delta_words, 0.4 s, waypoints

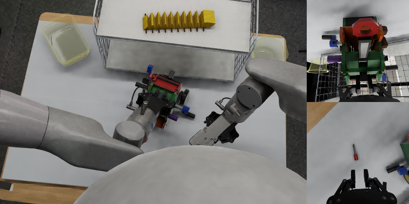R 160 942 223, -22 96 -19, -70 -2 71, 17. L 17 889 315, 28 71 65, -92 1 39, 14. Camera 1021, 0 95 32, 100 0 0

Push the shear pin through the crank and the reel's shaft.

R left 1 down 10 near 3 ccw 7 tipright 2 close 1 L tipaway 0 close 14
